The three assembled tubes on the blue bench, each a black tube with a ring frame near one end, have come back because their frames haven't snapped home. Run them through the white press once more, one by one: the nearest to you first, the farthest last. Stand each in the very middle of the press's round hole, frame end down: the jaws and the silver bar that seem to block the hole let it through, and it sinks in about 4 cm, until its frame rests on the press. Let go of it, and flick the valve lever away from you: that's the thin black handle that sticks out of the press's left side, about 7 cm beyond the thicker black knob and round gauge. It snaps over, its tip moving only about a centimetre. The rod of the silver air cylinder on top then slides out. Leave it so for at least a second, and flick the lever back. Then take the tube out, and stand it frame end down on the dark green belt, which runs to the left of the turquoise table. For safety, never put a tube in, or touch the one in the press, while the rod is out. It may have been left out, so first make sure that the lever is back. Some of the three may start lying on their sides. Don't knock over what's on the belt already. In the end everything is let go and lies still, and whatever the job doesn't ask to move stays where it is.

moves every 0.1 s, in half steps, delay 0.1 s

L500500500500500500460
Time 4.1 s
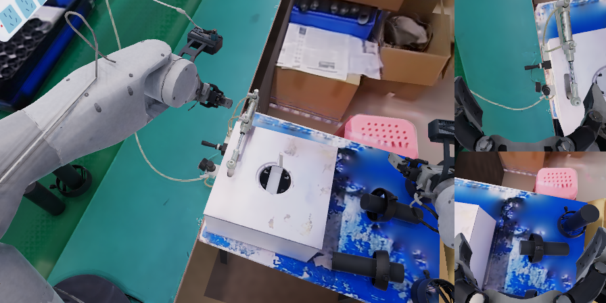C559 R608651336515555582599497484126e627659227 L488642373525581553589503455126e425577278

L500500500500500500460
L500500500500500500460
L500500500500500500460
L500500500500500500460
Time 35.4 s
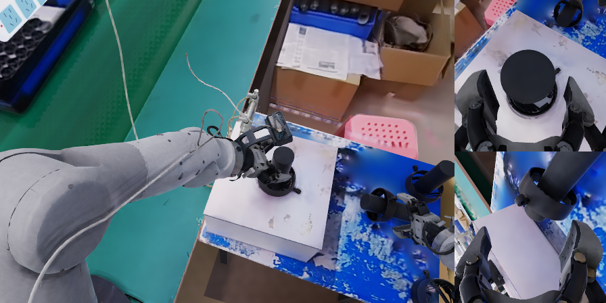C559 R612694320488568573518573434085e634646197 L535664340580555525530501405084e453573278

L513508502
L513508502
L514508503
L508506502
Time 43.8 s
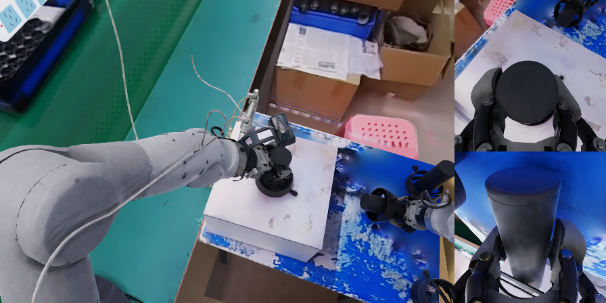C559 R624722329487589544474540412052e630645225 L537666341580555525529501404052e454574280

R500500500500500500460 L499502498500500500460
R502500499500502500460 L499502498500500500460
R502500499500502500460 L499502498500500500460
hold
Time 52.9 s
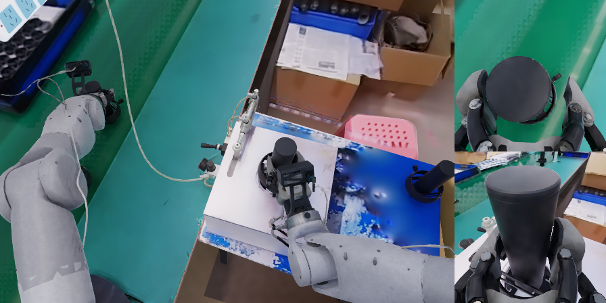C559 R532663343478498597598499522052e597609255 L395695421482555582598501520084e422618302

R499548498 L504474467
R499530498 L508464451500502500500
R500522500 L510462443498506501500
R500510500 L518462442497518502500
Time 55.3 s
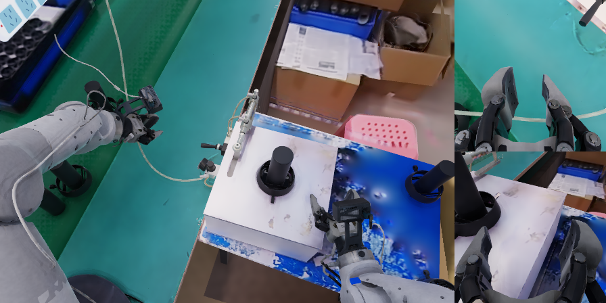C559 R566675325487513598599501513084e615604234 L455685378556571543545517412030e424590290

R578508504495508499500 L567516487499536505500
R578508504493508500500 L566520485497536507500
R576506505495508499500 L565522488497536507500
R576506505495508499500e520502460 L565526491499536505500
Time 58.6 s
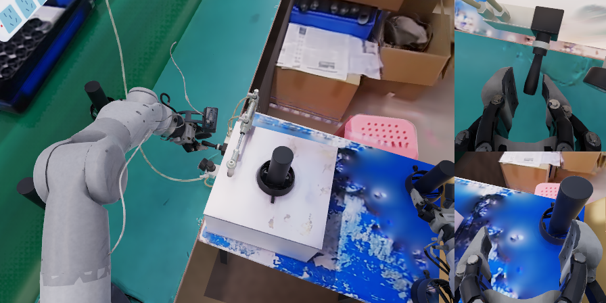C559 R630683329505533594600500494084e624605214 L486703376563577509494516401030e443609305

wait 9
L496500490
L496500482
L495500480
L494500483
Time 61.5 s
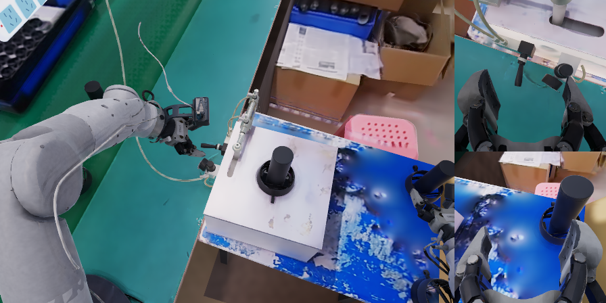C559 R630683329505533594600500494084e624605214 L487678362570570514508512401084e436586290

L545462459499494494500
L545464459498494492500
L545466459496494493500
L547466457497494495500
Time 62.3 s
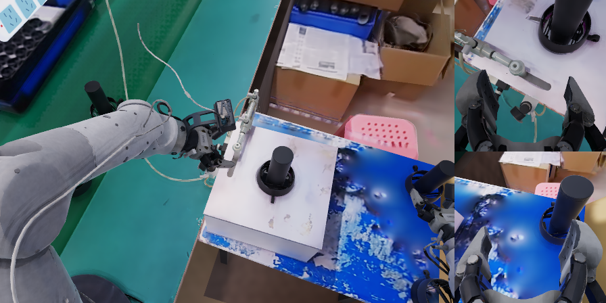C559 R630683329505533594600500494084e624605214 L506663347576562520520507402084e441573277

L556472457499496494500e506480471
L555474459498494492500e504482472
L560478461496494490500
L564486466498494492500
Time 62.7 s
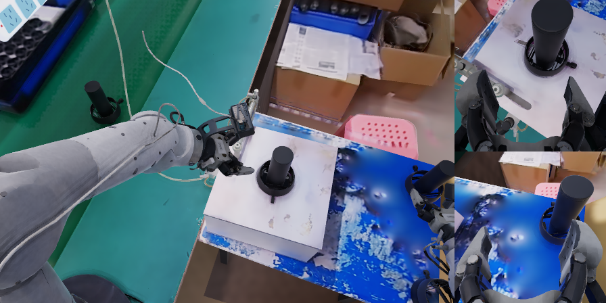C559 R630683329505533594600500494084e624605214 L517658341578558523526504403084e444569272

L563502476499496494500
L558514488497496495500
L547522497
L540524504
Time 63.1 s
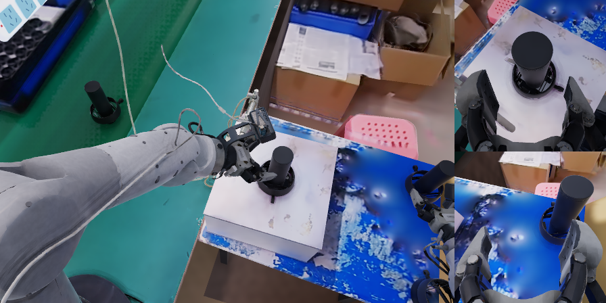C559 R630683329505533594600500494084e624605214 L528659338580555525530501405084e449569272

L530522507
L526520505
L521516504
L521512504
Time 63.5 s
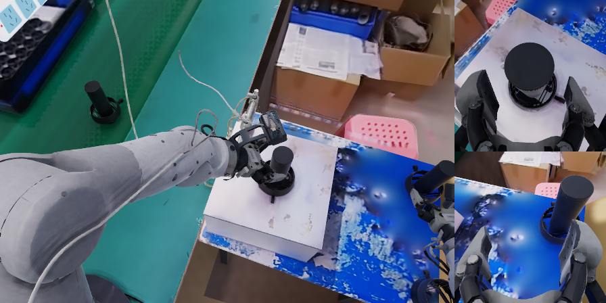C559 R630683329505533594600500494084e624605214 L532663340580555525530501404084e453571276

L518510503
L515510502e501508513
L513510502e500508512
L513508502
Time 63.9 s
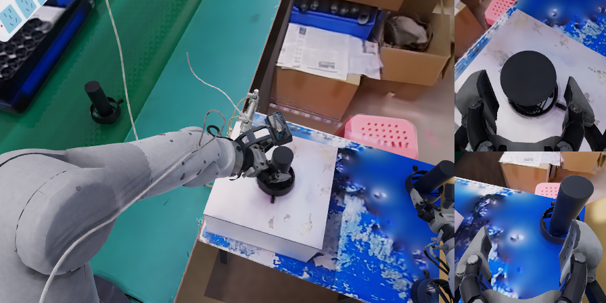C559 R630683329505533594600500494084e624605214 L535665341580555525530501404084e455573278

L513508502
L514508501
L510506501
L506504499
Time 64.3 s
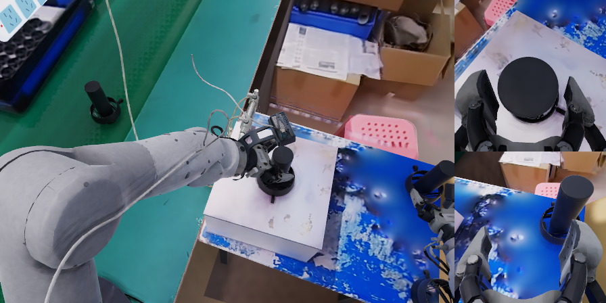C559 R630683329505533594600500494084e624605214 L537666341580555525529501404084e456574279

hold
hold
hold
R520504502497502499500 L502500499500500500460
R540508504496502500500 L502500499500500500460
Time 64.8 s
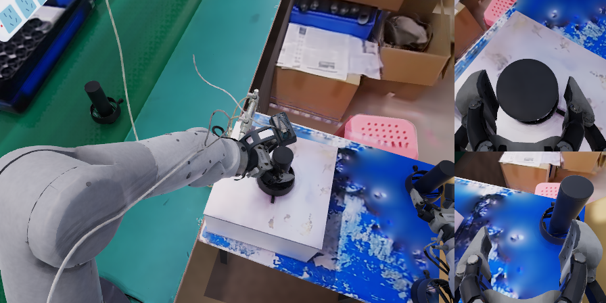C559 R631684329506533594600500494084e624606214 L537666341580555525529501404073e456574279

R557510510495504499500 L502500499500500500460
R567514513492506498500 L500500500500500500460
R563518523493506500500 L500500500500500500460
R558518533495506499500e506526529 L500500500500500500460
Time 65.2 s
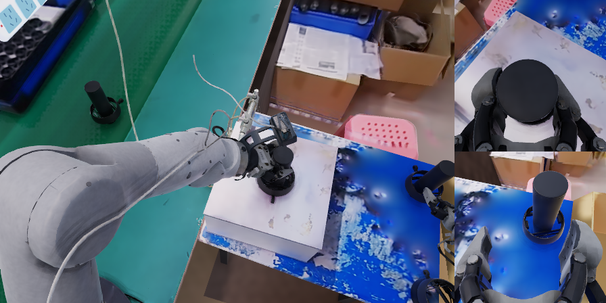C559 R643686332509538592600500490084e624608217 L537666341580555525530501404052e456574279

R539524544495504499500 L500500500500500500460
R523526556495502499500
R510530562 L500484500
R505528562 L499468498
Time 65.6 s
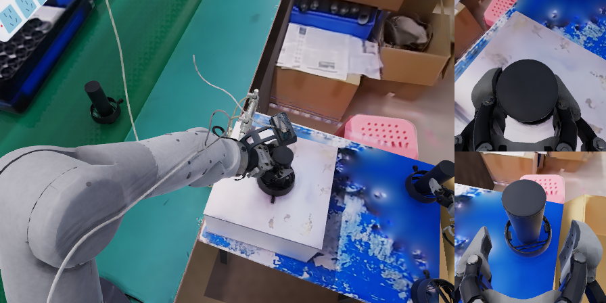C559 R649691342512541591599499488084e624614226 L537666341579556525530501404052e455573278

R502528550 L502440499
R502522541e496534533 L503422501
R501514525e500524516 L504440502
R499504510501500502460 L490442504502490496490
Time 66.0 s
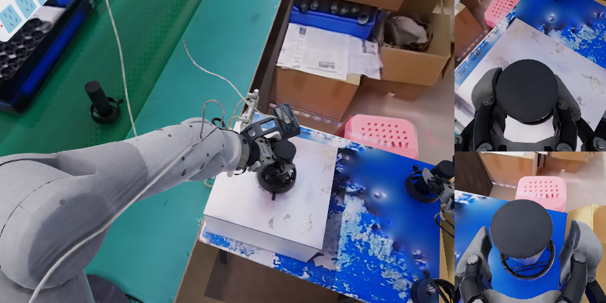C559 R650695350511541590599499488084e623619233 L537655341579555525529501404052e453569272

R499500503500500500460 L476436498501480497490
R498500501500500500460 L479442501503486498490
R498500501500500500460 L464458499503486498490
R498500501500500500460 L443468499500478500490
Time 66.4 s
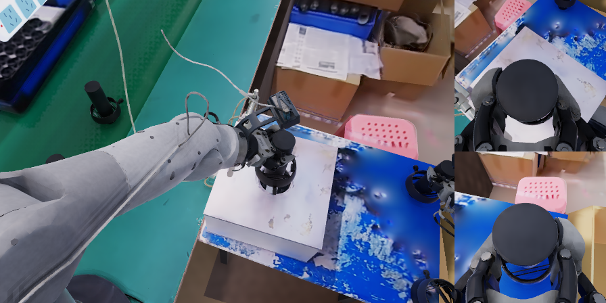C559 R650695350511541590599499488052e623620234 L532647340576555533540501408052e449565264

R498500501500500500460 L430470501502476499490
R498500501500500500460 L430474501502476499490e450486453
R498478501 L425484504501476497490e450492460
R498456501 L429484506501478497490
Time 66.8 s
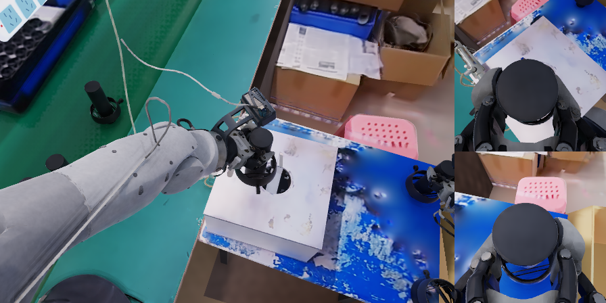C559 R650695350511542590599499488052e623618233 L518643340569555546554501416052e442562255

R487432501 L430490512501480497490
R478422502 L432492516502480499490
R480442503 L453494512502486499490
R471450502 L453496515502486499490
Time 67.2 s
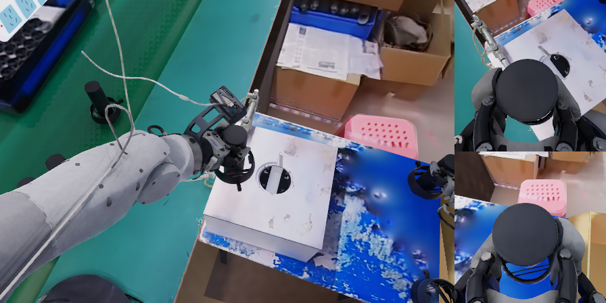C559 R647684350511542590599499488052e622613229 L506642342563555554564501424052e437562250

R456452501 L440500520501482497490
R438446503e499474475 L428502528501478497490
R437446504e499478475 L431504528502478499490
R433450501 L431504528502480499490
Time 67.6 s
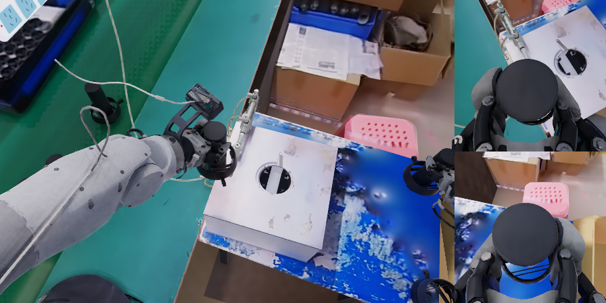C559 R637677350512542590599499487052e621608226 L493644346556555562574502433052e434562248

R433454501 L431506528501480497490e475506501
R433456501 L430508531501480497490e474506504
R431456502 L432508530499480498490
R430458501 L433510532500480500490
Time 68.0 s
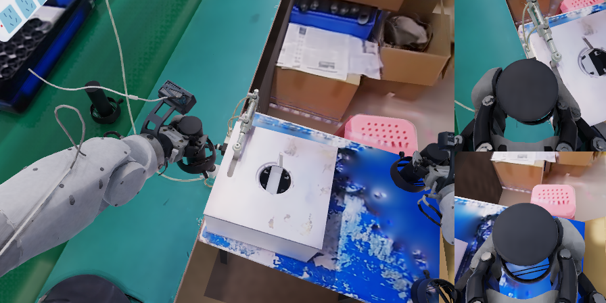C559 R625670349512542590599499487052e620603224 L480646351547555569582501443052e431562248

R430458501e495488491 L431510533502480499490
R430460501e496490493 L431512533502480499490
R430458501 L431512533502480499490
R429460499 L431510533502480499490
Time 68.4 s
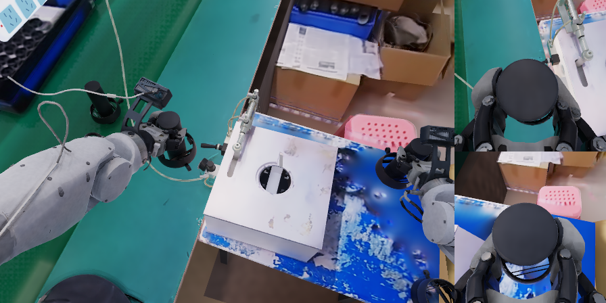C559 R612664349512542590599499487052e618600223 L467649357537555575589501454052e430563250

R429460499 L431510533500480500490
R429462499 L431512533500480500490
R429462499 L431512533502480499490e479512520
R427460500e491494508 L431514533501480497490e478512521
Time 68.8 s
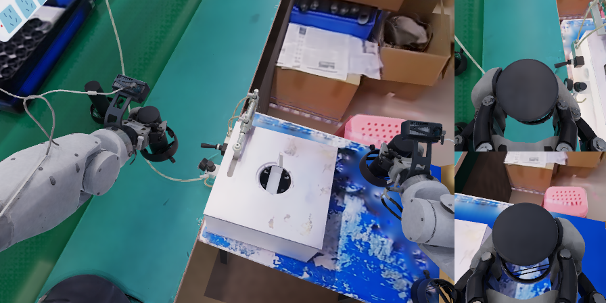C559 R598659348512543590599499487052e615597224 L453652363527555579594502467052e428564254

R427460500e492496510 L433512532501480497490
R426464498 L431512533502480499490
R428470497 L431512533502480499490
R426468498 L430514531500480500490
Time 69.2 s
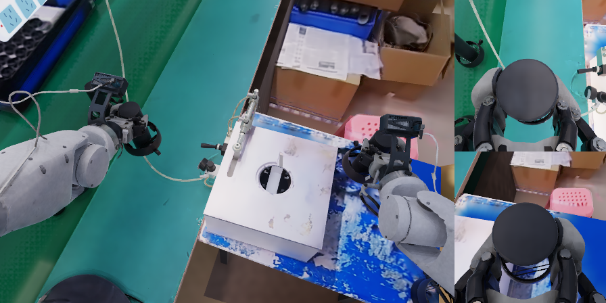C559 R585653347512542590599499487052e612595226 L441655369516555582598501480052e425567258

R426468498 L430512531501480502490
R426472498 L431514533503480501490
R426474498 L431514533502480499490
R425476496 L430516531500480500490
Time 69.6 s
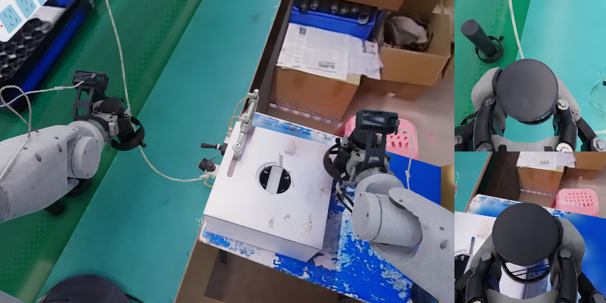C559 R571648346512542590599499487052e607592230 L427658375505555583600501493052e424569263

R425476496 L430514531500480500490
R423478497 L432516530502480499490e478522525
R423480497e445472517 L432516530502480499490e476524526
R423482497e438468514 L434516531502480499490
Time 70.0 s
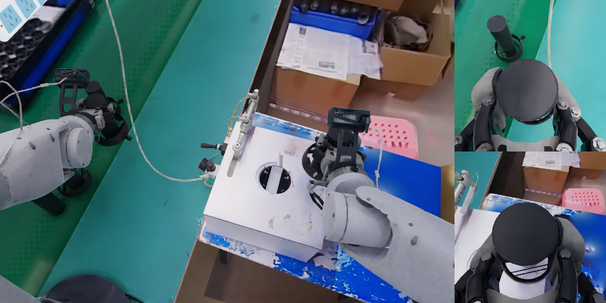C559 R556646345512543590599500487052e599590235 L414662380493555583600501508052e421573269

R429478499 L435514532500482500490
R434482500 L434514531500482500490
R433488498 L433514532503480501490
R442498498e443478507 L434516531503480501490
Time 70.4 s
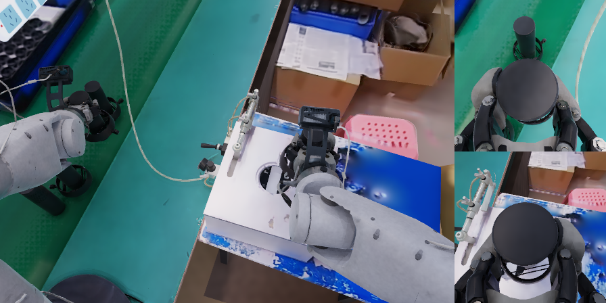C559 R543644344512542590599499487052e589586238 L401665386482555581598501521052e418578275

R451502500e439474500 L434518531503482501490
R469500503 L434516531500482500490
R478504502 L434518531500480500490
R482510502e463486497 L434516531503480501490
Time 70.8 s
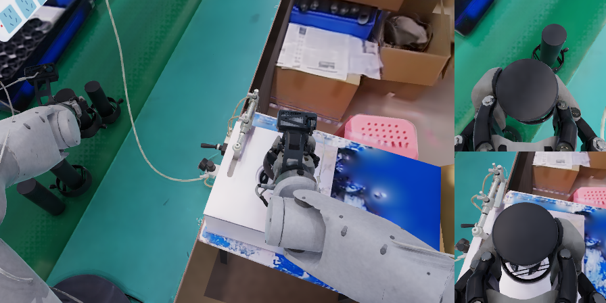C559 R536646344512542590599499487052e581583239 L388669391471555578594501534052e417584281

R487512501e457482491 L434520531503480501490
R498504504 L433522529500480500490
R502504503 L436522530500480500490
R498510501e471490492 L436524530503480501490
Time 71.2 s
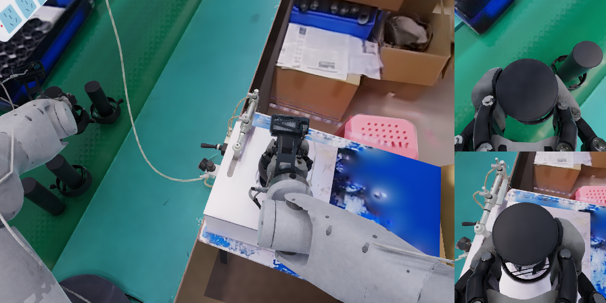C559 R534649343512542590599499488052e575582239 L375674396460556573588501547052e416593288

R498512501e466488490 L438528529503478501490
R504506502 L442534524501478502490
R505504504 L448536522501480502490
R501504502 L461538517501484502490
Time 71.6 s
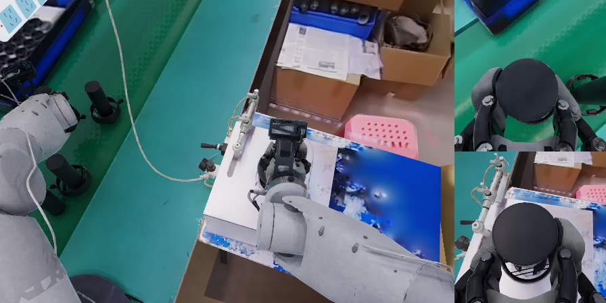C559 R534652343512542590599499488052e571581239 L364681401450555567580501560052e416603295

Re480492491 L471536511501486502490
Re477490489 L484532508500490500490
R502492503 L490526506501492502490
R502492503 L496520505
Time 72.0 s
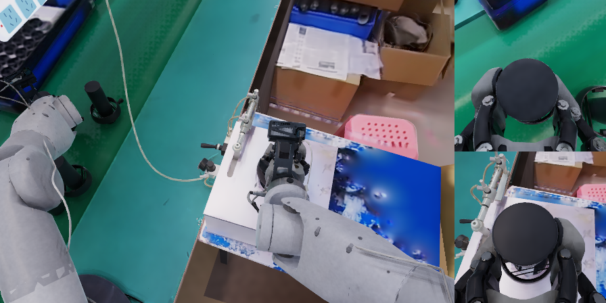C559 R534653343511542590599499488052e569580238 L360688402444555562575501566052e417612299

R501494502 L499518503
R501494502 L499512503
R501494502 L498510504
Re488494491 L499502505
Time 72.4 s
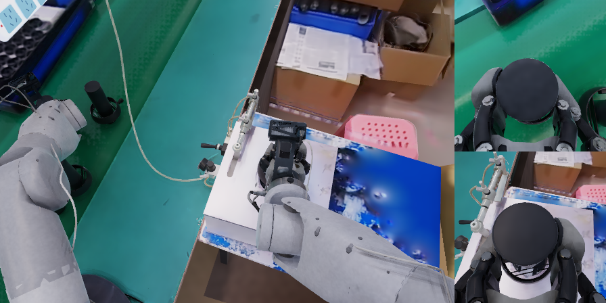C559 R534652343511541590599499488052e569580238 L360692402444555562574502567052e418615300

Re487494494 L500504504
L500506504
L499504503
L499504503
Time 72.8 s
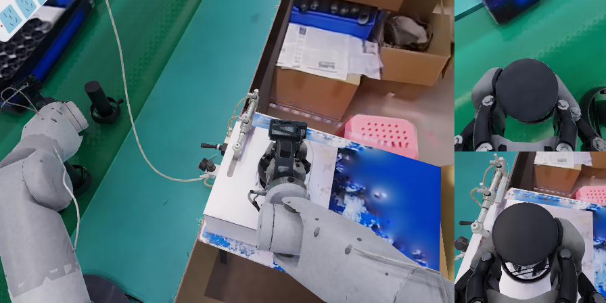C559 R534652344511541590599499488052e568579237 L360694402444555561574502567052e418617300

L500504504
L499504503
hold
hold
